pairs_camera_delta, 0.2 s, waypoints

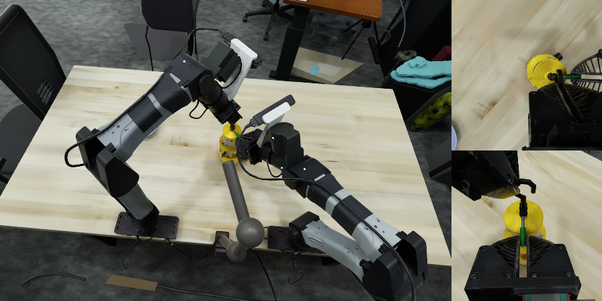R 50 -41 781, -56 -36 75, 79 -52 34, 8. L 19 -102 742, 35 21 91, 60 70 -39, 6. Camera 846, 2 -50 -87

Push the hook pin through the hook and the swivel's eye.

R: position x=-1 y=+1 z=+5 rotation rx=+0.1 ry=-0.2 rz=+0.0 grip=-6 | L: position x=+0 y=+0 z=-1 rotation rx=+0.4 ry=+0.3 rz=-0.3 grip=-6
